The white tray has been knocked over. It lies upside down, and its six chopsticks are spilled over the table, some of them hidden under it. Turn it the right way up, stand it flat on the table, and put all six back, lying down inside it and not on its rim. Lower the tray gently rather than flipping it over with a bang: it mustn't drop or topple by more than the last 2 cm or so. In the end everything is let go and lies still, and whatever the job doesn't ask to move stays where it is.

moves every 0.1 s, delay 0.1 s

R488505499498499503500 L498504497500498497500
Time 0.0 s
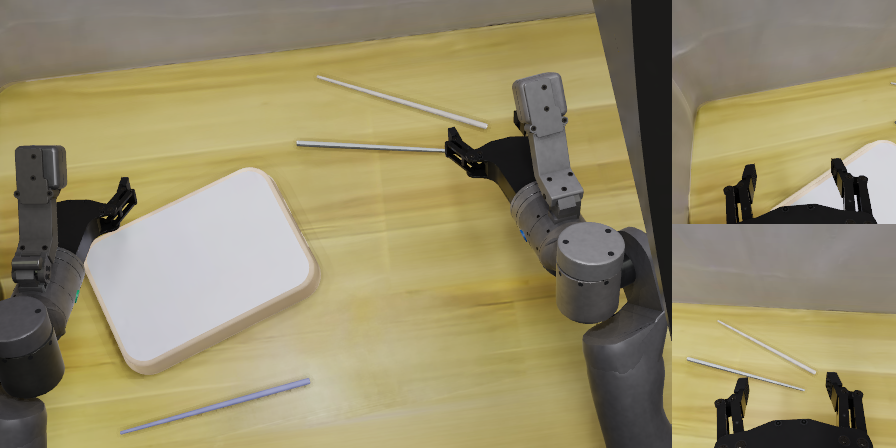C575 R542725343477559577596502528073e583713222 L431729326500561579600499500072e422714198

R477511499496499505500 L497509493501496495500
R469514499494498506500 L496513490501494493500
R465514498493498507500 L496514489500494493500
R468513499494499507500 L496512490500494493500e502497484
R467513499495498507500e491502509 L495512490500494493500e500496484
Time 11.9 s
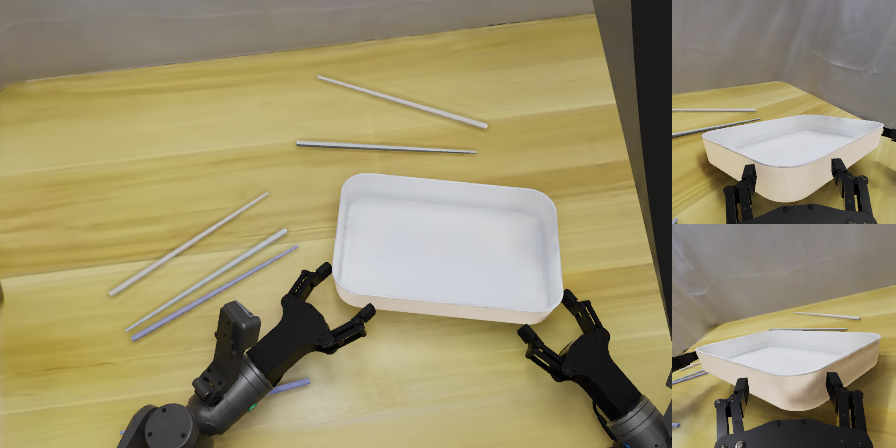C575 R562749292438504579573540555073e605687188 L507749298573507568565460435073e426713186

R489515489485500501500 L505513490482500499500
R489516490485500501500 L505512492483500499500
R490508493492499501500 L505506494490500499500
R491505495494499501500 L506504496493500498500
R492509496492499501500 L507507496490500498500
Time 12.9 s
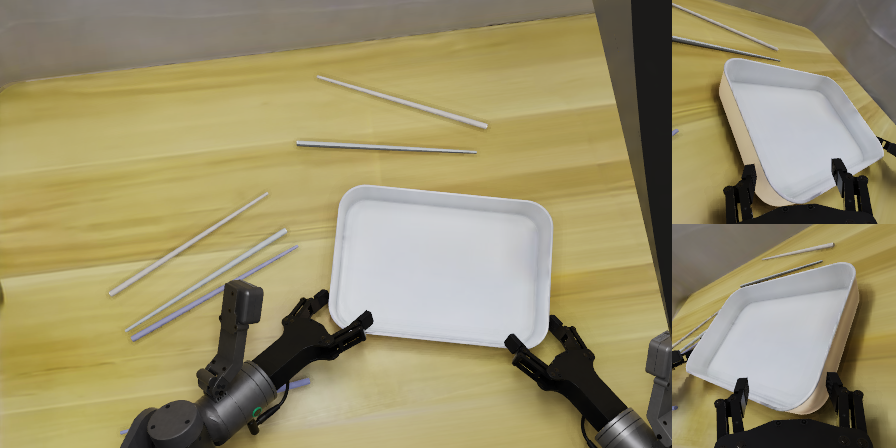C575 R561761289442529576576554537073e608682186 L506760296570532564567439458073e428712183

R491506496495499501500 L507505497494500499500
R492506497496499501500 L507505497495500499500
R492503497497498501500 L506502497497501499500
R493501497 L506501496
R493499497 L506500496
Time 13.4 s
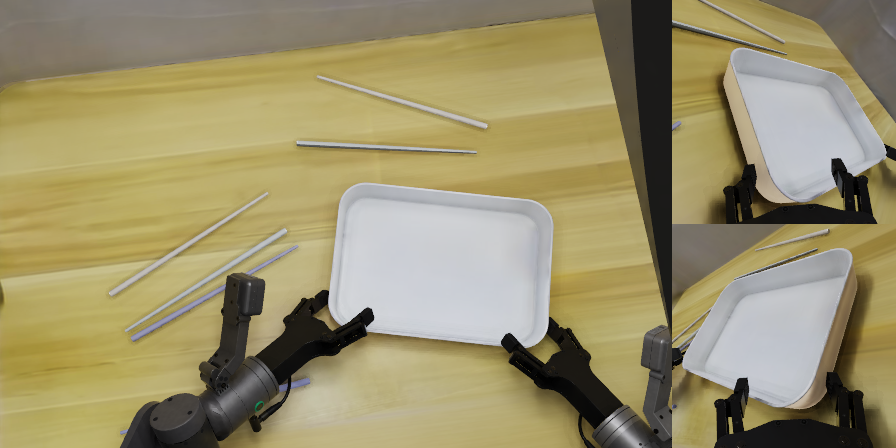C575 R560763289442533575576556534073e609681187 L506762296569536563567436462073e429713184

R493499497 L506500497
R493499497 L506500497
R493499497 L506500496
R493499497 L505500496
R493499497 L505500496
R499497496 L500497497
R505494495 L494495498
R509488496 L491488499
R512484498 L488483502
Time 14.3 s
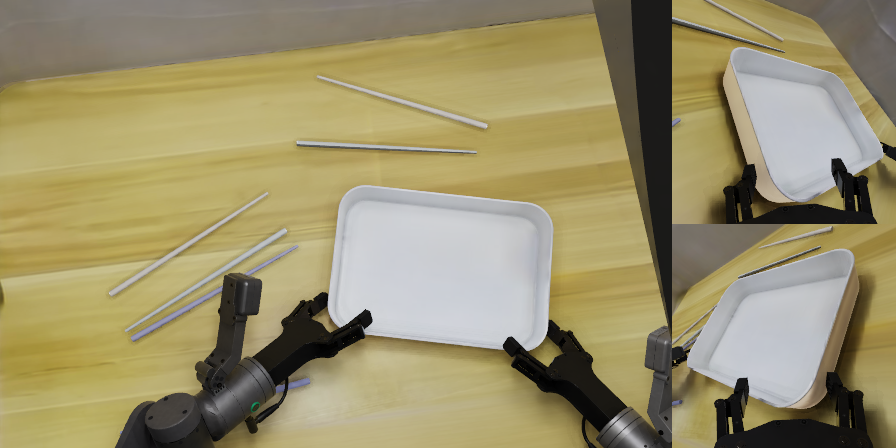C575 R562761288441533574575557534073e610678186 L505760295570536561566435463073e428713184

R507475498 L489486509
R503467499 L491491516501500502500
R501477499 L494494513
R492480495501497499500 L489499516501501503500
R483476491501494499500 L482506522501502504500
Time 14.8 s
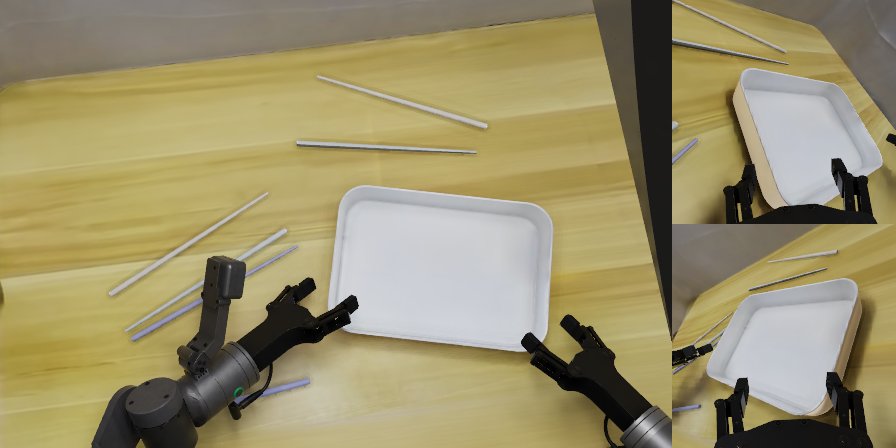C575 R563749287440533573574556536073e614670184 L501757300570538561567437462073e426713187

R484479493501495499500 L482505522502501504500
R478494493501493498500 L484505516501501505500
R469504492501490497500 L484505513500502505500
R464506493501489498500e499513507 L481505515501502505500
R476503496501493499500e498511503 L486503511501501504500
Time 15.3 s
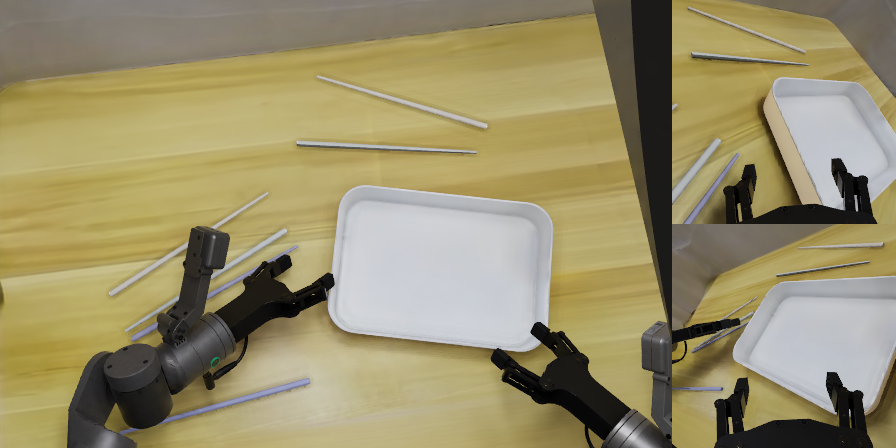C575 R549746282431534563570552548073e615668186 L492760308569542559571443459073e422713194

R477503498502493499500 L486503509501501504500
R469506495503490498500 L484504509501502505500
R465508495503489498500 L481504510501502506500
R478505497501493498500 L487501508501501504500
R478505498501493498500 L488501506501501503500
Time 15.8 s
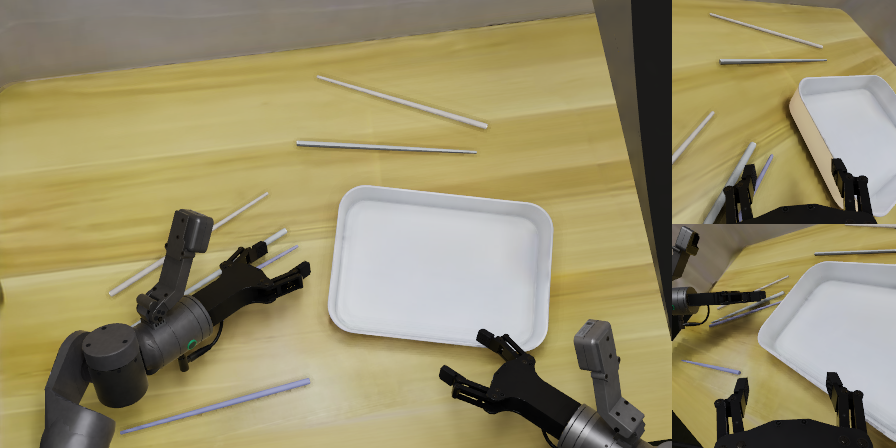C575 R536749280423534554564548560073e615675190 L485762312566547558574449457073e418712199

R470506495503490498500 L486503506500502504500
R465507495503489498500 L483503508500503506500
R478505498502493498500 L488500506501502504500
R477504498502493498500 L489501505501502503500
R470508495503491497500 L487502505501503504500
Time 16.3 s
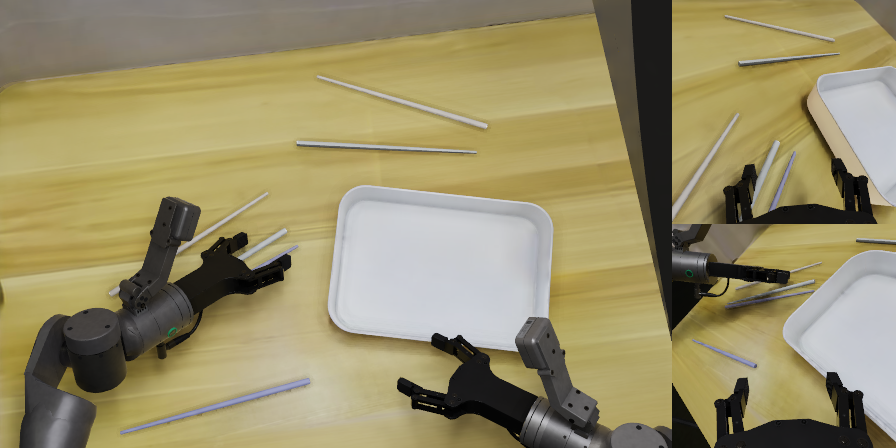C575 R522753277417536542555543572073e614682196 L479764314566551555575453454073e414711202

R466507496504490497500 L484501506501503506500
R466507497504489497500 L484501505501503506500
R466506497504487496500 L483501505502504506500
R474504498503490497500 L486501504501503505500
R473503498504490497460 L486501504501503505460
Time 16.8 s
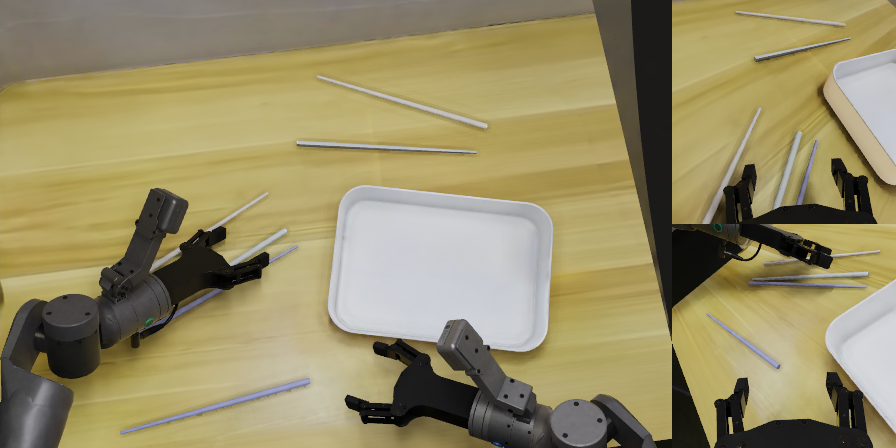C575 R506756274412539527542534584073e610691204 L471764316563556553577462449073e409708206

R468507495505487495460 L485501504502505507460
R467505496506485495467 L483501504502506508467
R470505498506485495485 L484500504502506507486
R474505499506486494494 L485500503502506507495
R476504499506487494500 L486500503502506507500
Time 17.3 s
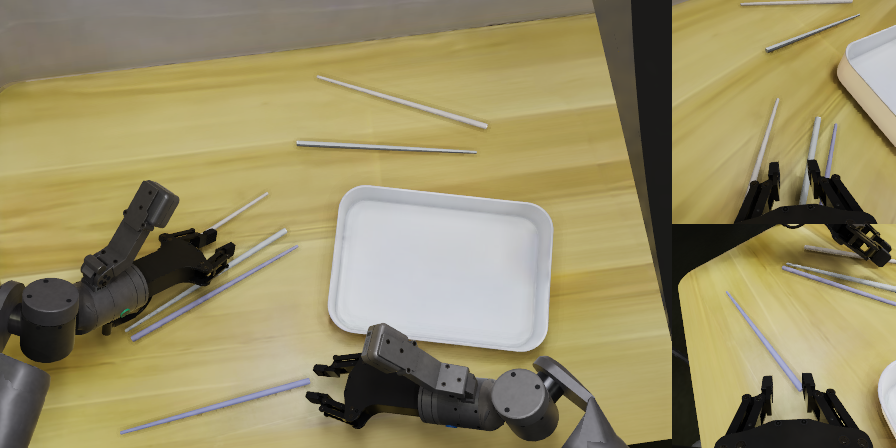C575 R491761270412547508521522595027e605700214 L463766317561563548575473440027e403704210

R478503498506487494500 L487499503502506507500
R480503498506487494500 L487499503502507507500
R482502499507487493500 L489500502503507506500
R483503500507487493500 L489500502503507506500
R484502500506488493500 L490500501502507506500
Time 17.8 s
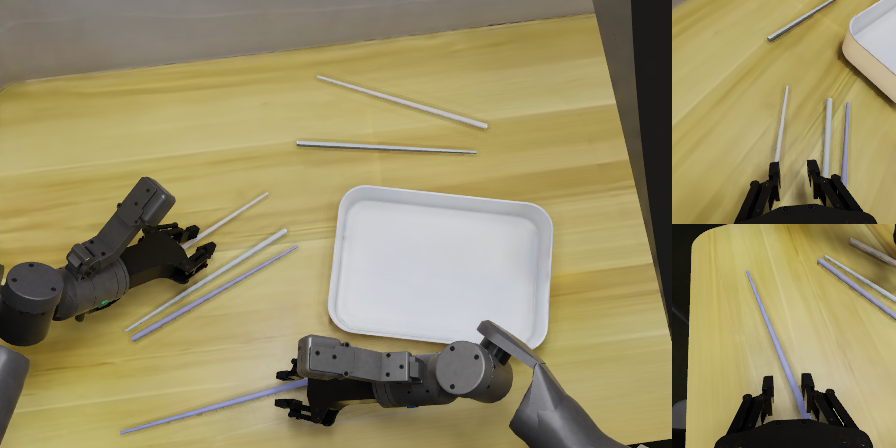C575 R481763268419558493499509600027e599705227 L458766317559568543569483430027e399700214

R486503500506488492500 L490499503503507506500
R488502500506488492500 L491500502504508506500
R490501500505490493500 L492500501503507506500
R493500501504494495500 L495499501502504504500
R494501500503495496500 L496499501502504503500
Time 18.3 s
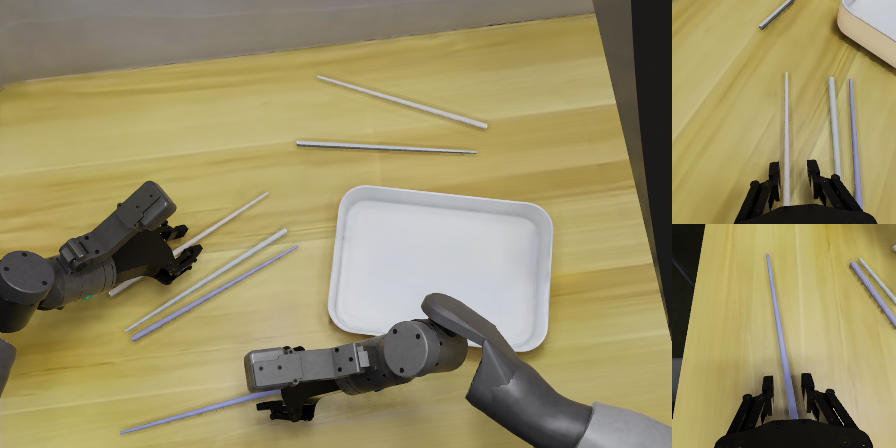C575 R476765268429569486481501598027e592708239 L454767317557572539562493422027e396697216

R494502499503493495500 L496500501502505503500
R495502500503494495500 L495500502502504503500
R495502501502497497500 L495501501502503502500
R495504500502498497500 L495502500501503502500
R497503500 L496501500
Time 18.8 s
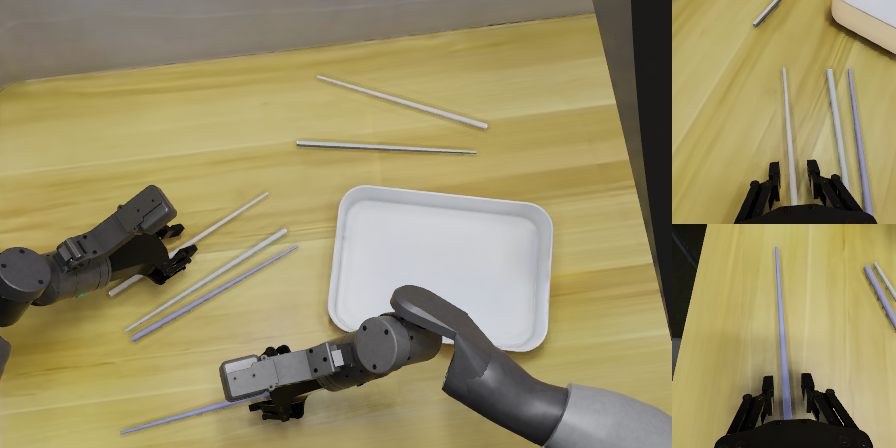C575 R473766267436575483473498596027e589708244 L452768317557573537557498418027e395696217

L499499502
hold
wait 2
R501504499
R501508499
R501509499
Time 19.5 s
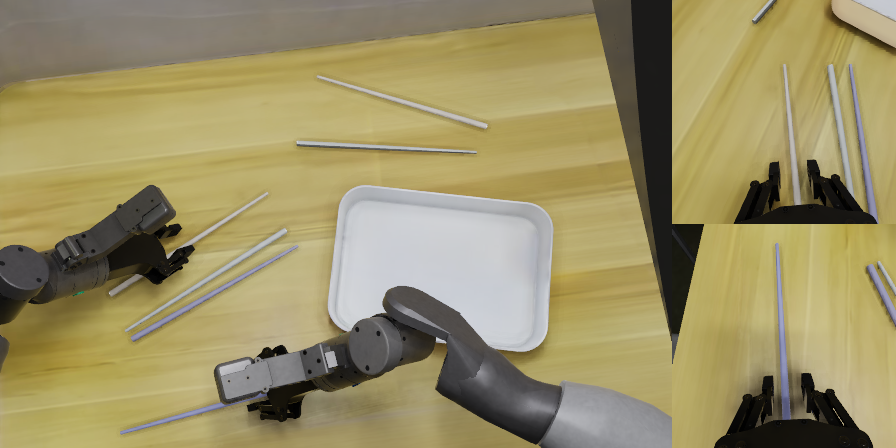C575 R473768268436575483473498596027e588708245 L452767317557574537556498417027e395696218

R501507498
R501507498
R500508498
R500508498
R500504498
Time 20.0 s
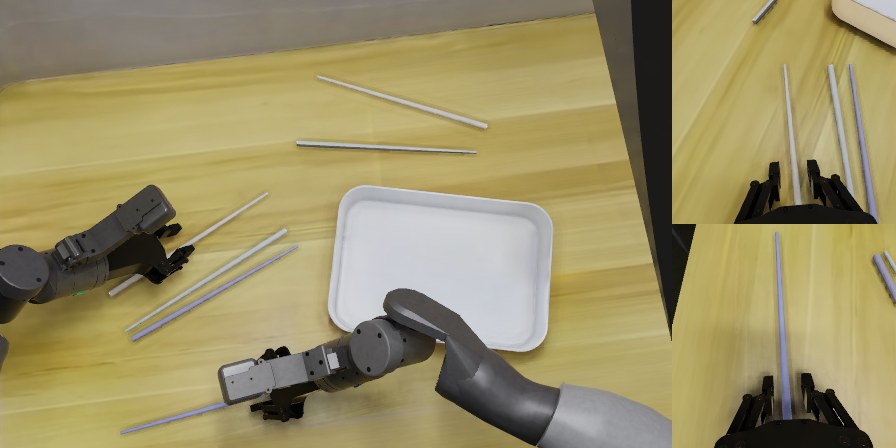C575 R474771267436575483473498596027e587709244 L452767317557574537556498417027e395696218

R500501498
R499501499
R499501499
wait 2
R500502499
R500505499
R501504499499500499474
R502504499499500499474
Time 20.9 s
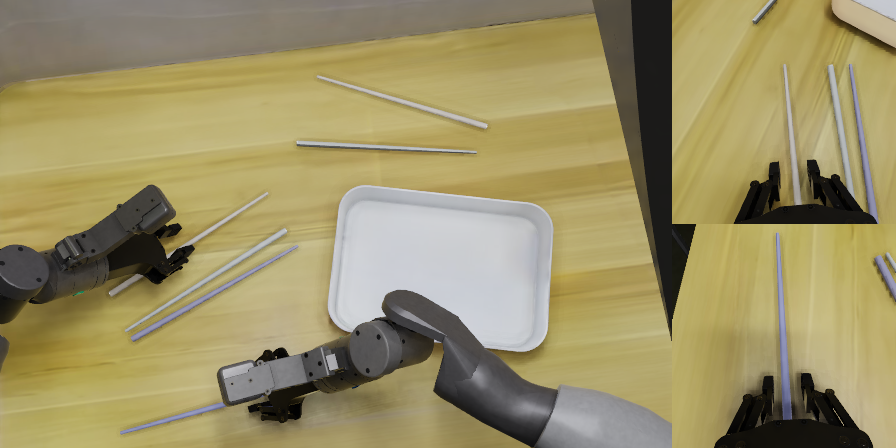C575 R473772267436575483472499596014e587709244 L452767317557574537556498417027e395696218

R502503501500500499487
R501501501500500500494
R501501501500501500494
R501501501500501499494
R508488504
R514475508
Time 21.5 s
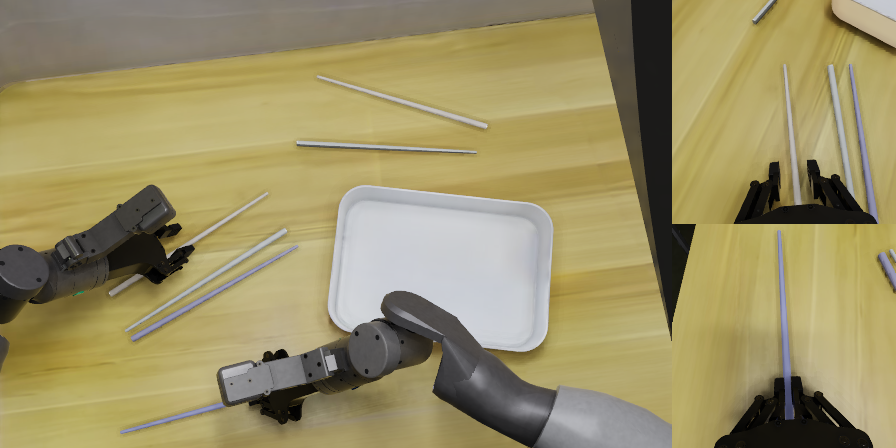C575 R475772267437576482473500596007e589708244 L452767317557574537556498417027e395696218

R519472516
R523477520
R527481522501502501494
R516487514
R517491513501502500494
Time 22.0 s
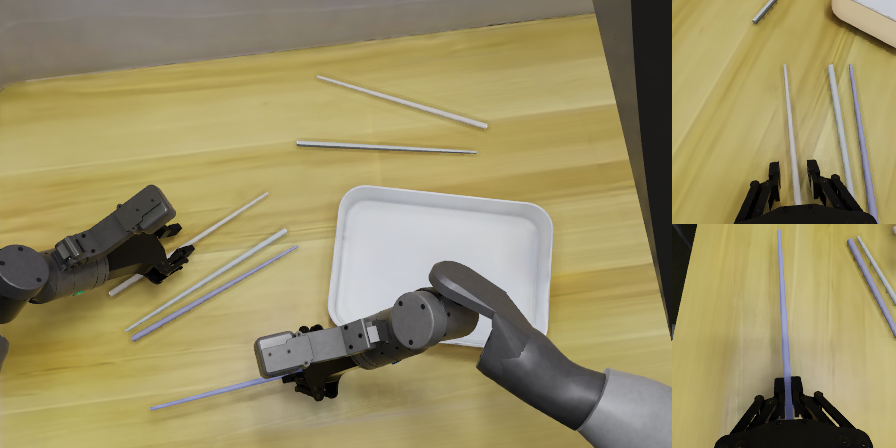C575 R486762275437576484475499597007e597703245 L452767317557574537556498417027e395696218

R523490515501502500494
R529490521501503500494
R518493513
R518495514501502500494
R524494517501503500494
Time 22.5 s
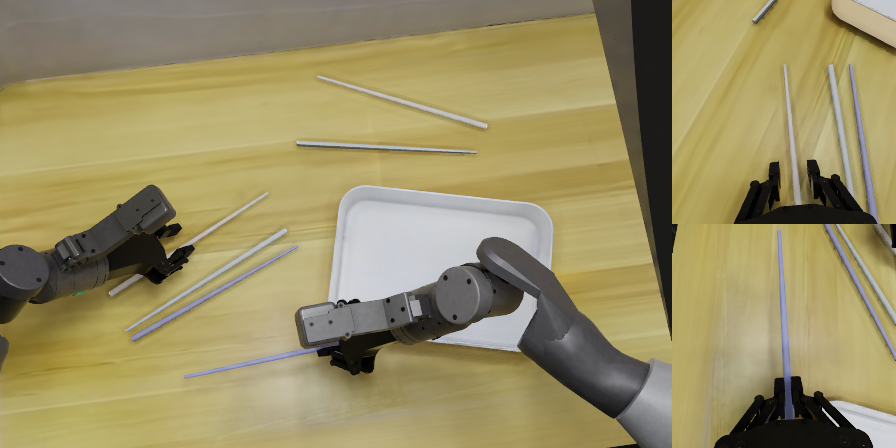C575 R497759282436576487478499598007e604698245 L452767317557574537556498417027e395696218

R530494521501504499494
R519496513
R519497514501502500494
R524496517501503500494
R529497522501504499494
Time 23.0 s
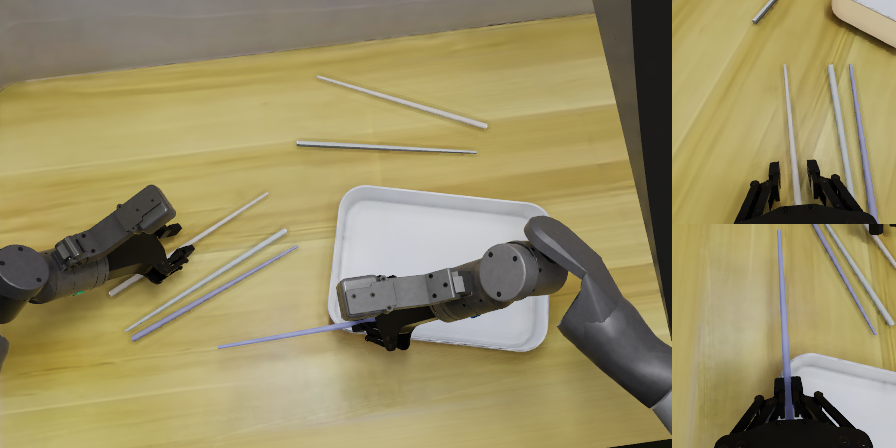C575 R509757291437577492483497599007e609693244 L452767317557574537556498417027e395696218

R528498521501503500494
R529498522501504500494
R522499516500503500494
R521499516501503500494
R525498520501504500494
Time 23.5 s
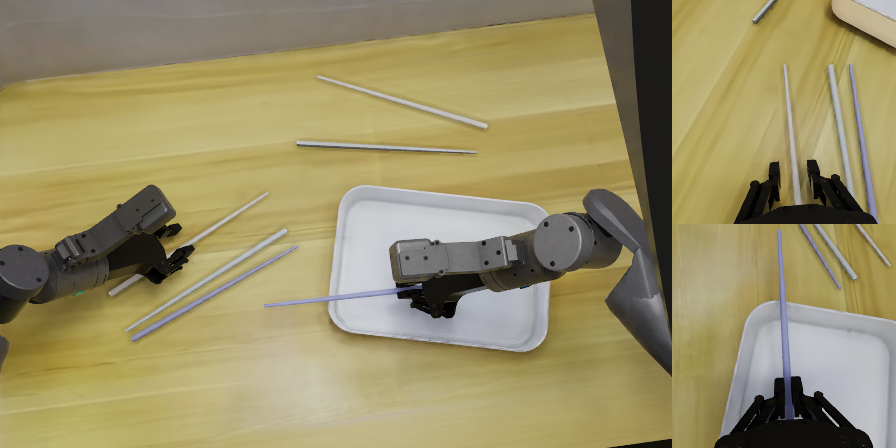C575 R522757301436577496489496599007e614689243 L452767317557574537556498417027e395696218

R527499521501505499494
R524500519501505500494
R521500517501504501494
R520500517502504500494e506492502
R517499515502504500494e505492501
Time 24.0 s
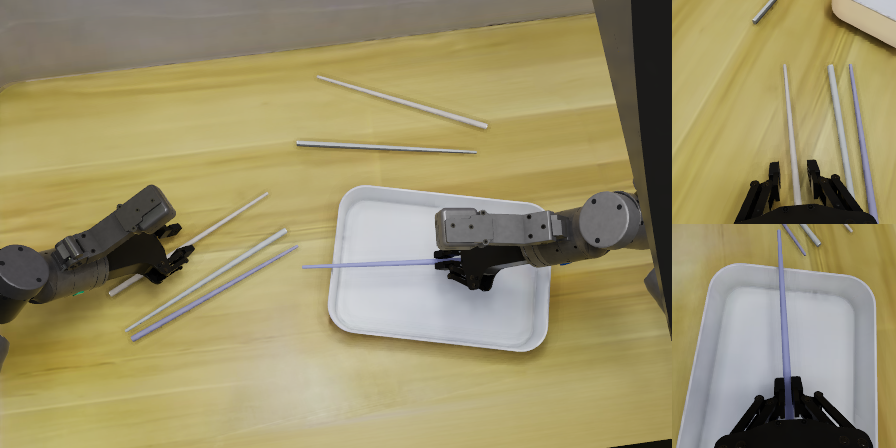C575 R534757310436577502497494600007e616686243 L452767317557574537556498417027e395696218

R515499513501504500494
R513499513501504501494
R513500513502503501494
R511500511502504501494
R510500509502504501494
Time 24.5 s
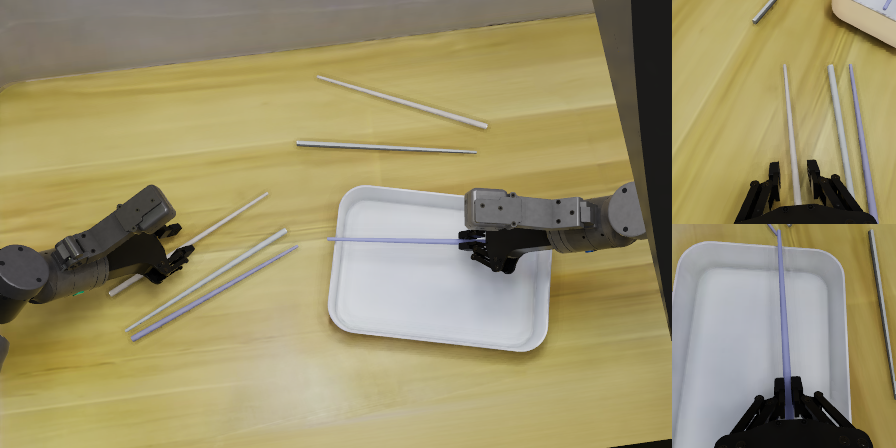C575 R541758317436577508504492600007e618684243 L452767317557574537556498417027e395696218

R509500508501503501494
R508500507501503501494
R504499505
R503500504501502501494
R504500505
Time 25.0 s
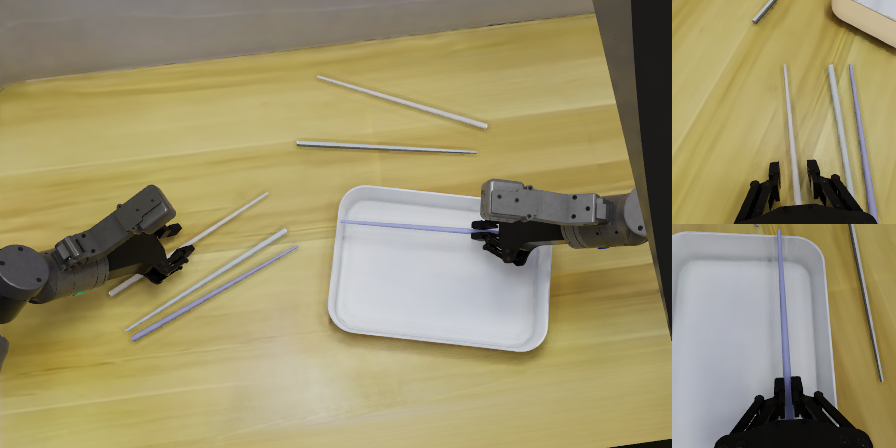C575 R544758319436576513508490599007e618683242 L452767317557574537556498417027e395696218

R503500504501502501494
R503500505
R503501504
R501500503
R499498502
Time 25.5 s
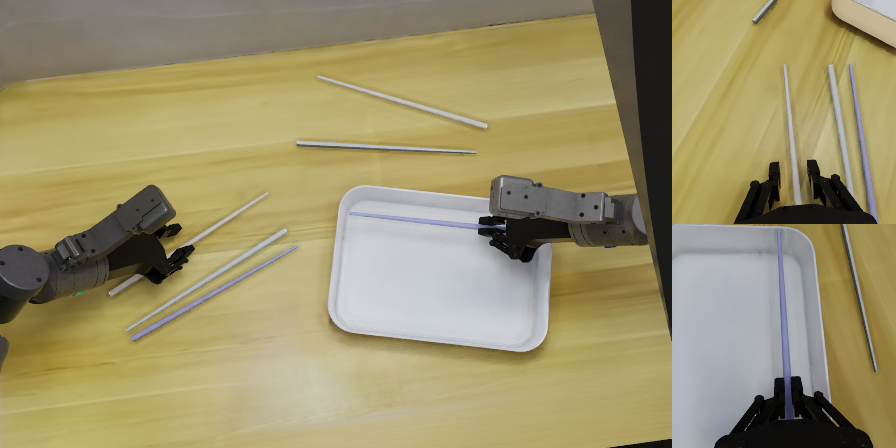C575 R547760321436576514510490599007e618684241 L452767317557574537556498417027e395696218

R498498502
R498498501
R498497501
R498497501
R498498501
R498498501
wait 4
R500508500 L500504500
R500515499501501501494 L500507500
R501517498 L501506500
